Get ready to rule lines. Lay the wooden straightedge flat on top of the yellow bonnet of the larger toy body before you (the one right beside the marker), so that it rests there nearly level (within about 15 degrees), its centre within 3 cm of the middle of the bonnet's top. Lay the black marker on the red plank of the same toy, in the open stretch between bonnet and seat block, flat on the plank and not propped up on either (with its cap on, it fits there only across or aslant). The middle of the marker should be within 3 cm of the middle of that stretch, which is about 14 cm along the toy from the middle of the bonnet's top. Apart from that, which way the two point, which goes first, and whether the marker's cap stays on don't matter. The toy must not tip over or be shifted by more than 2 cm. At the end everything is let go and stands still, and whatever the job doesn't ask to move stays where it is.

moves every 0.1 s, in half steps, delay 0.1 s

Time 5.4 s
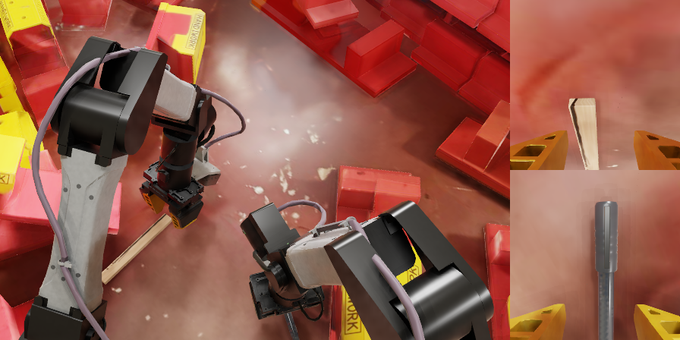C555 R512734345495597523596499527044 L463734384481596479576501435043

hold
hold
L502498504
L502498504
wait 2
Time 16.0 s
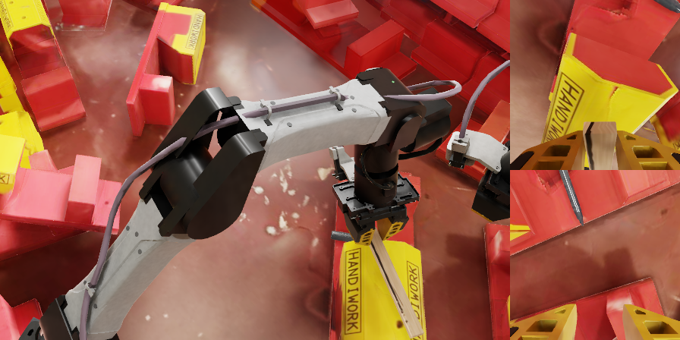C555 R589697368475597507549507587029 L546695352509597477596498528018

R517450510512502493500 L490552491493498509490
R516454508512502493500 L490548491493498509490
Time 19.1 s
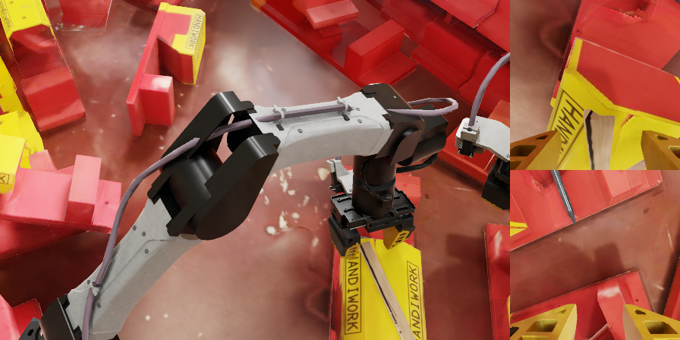C555 R591690369478597512550501587029 L545702351505596474596503528053

L504456505503500492500
L504446505503500492500
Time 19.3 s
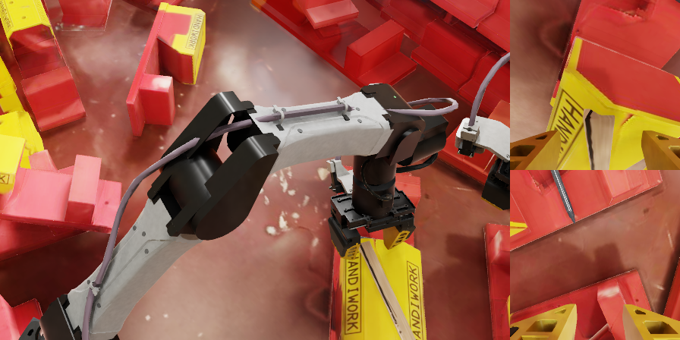C555 R591690369478597512550501587029 L546702351505596474596503528053

L502420504503500492500
L498398501503500492500
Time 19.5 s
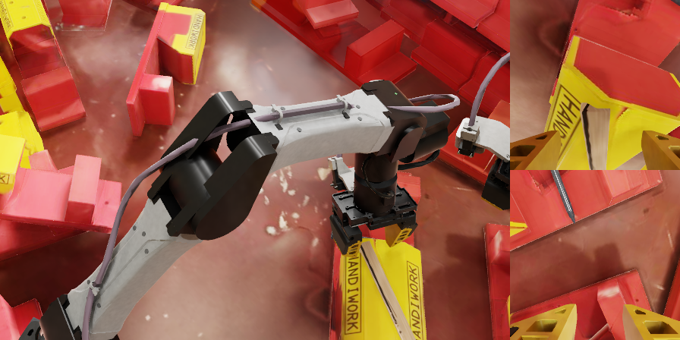C555 R591690369478597512550501587029 L546700351505596474596503528053

L481382495504500490500
L465376488506500489500
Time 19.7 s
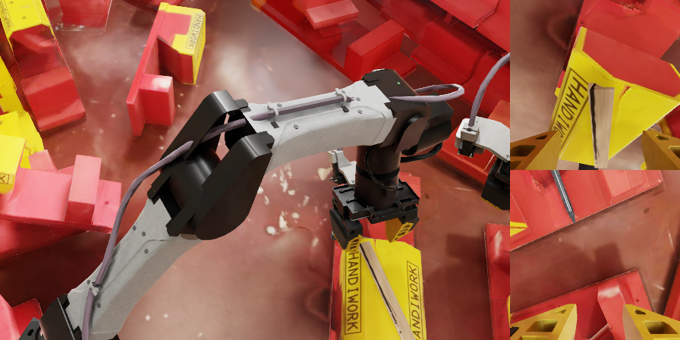C555 R591690369478597512550501587029 L545694351504596473596504528053

L450392484506500489500
L440420481503500492500
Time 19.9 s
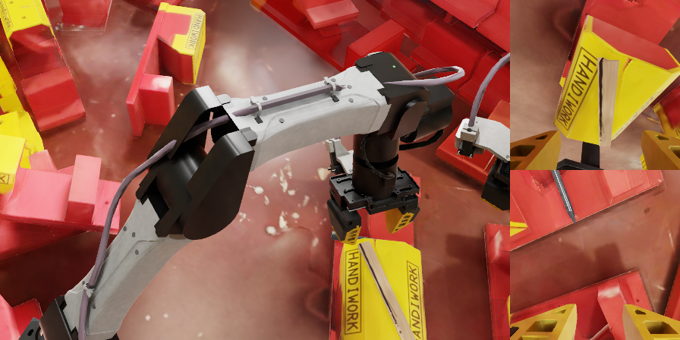C555 R591690369478597512550501587029 L543685350507597475596501528053

L443456482
L455478484
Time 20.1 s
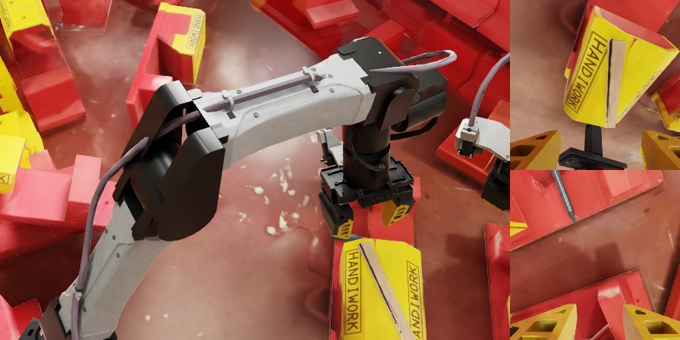C555 R591690369478597512550501587029 L539679348509597476596498528053

L468488491
L475488497
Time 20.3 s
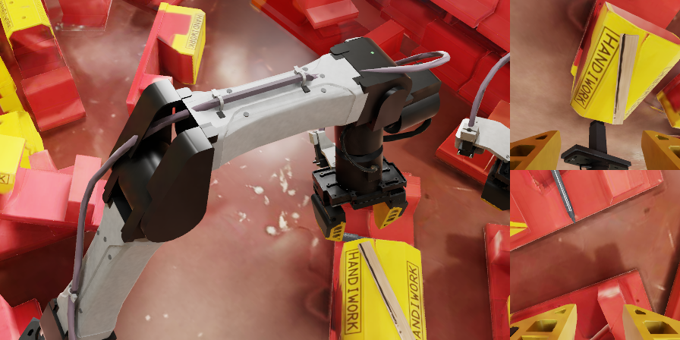C555 R591690369478597512550501587029 L537679346508597475596500528053

L480486499
L483484500
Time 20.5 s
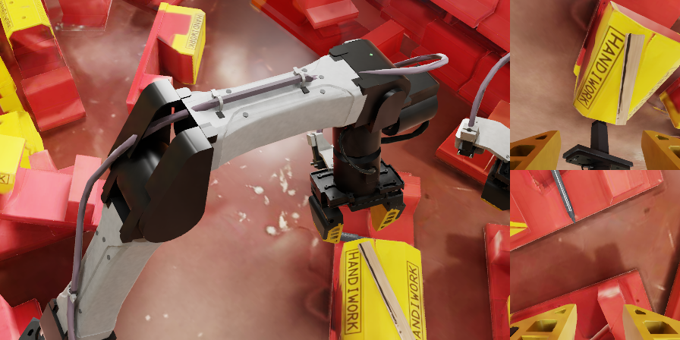C555 R591690369478597512550501587029 L536679346507597475596500528053

L483484500
L484484502
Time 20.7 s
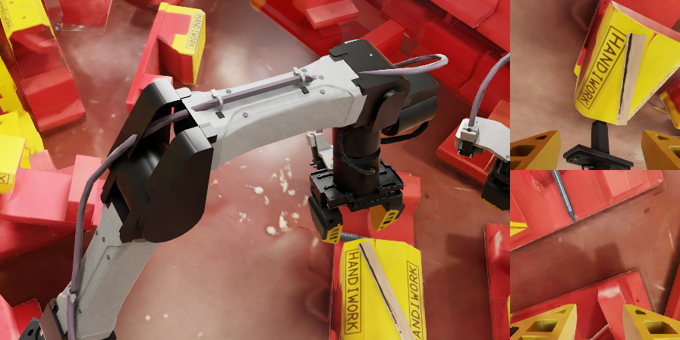C555 R591690369478597512550501587029 L536679346507597475596501528053

L488486503
L492492501
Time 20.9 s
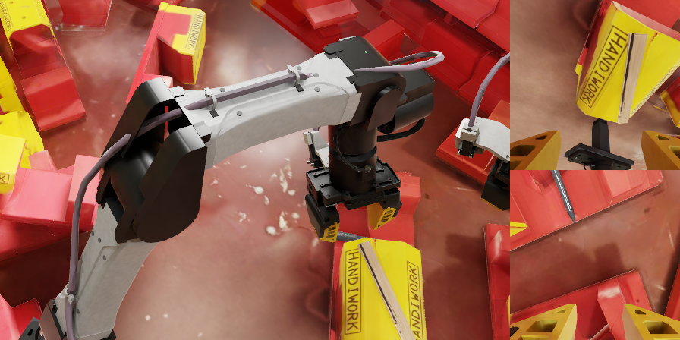C555 R591690369478597512550501587029 L535678346508597475596499528053

L496500500
L497502499
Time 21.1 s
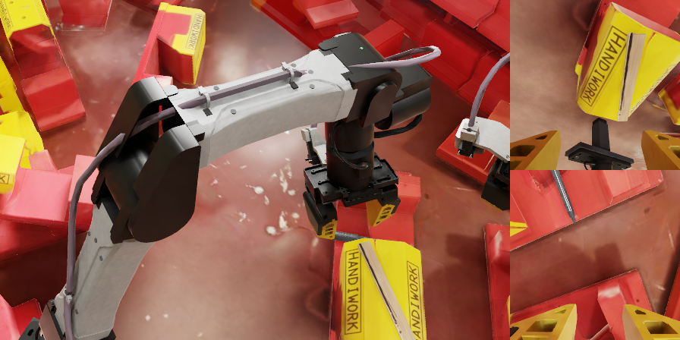C555 R591690369478597512550501587029 L535677346509597476596498528053

hold
hold
